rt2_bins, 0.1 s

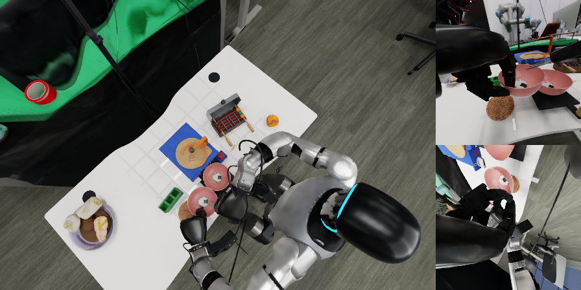R 194 135 212, 16 13 -98, -53 85 2, 12, tips -8 78 126, 2 100 124, -44 51 62. L 244 226 122, 4 -26 -96, -66 72 -22, 2, tips -13 -84 122, -10 -94 121, -52 -48 59. Camera 248 129 950, 15 -19 -97, -80 -61 0

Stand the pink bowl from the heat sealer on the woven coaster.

0 131 125 128 132 135 120 255 128 128 128 128 128 128 128 128 128 128 139 121 128 128 140 255 128 128 128 128 128 128 128 128 128
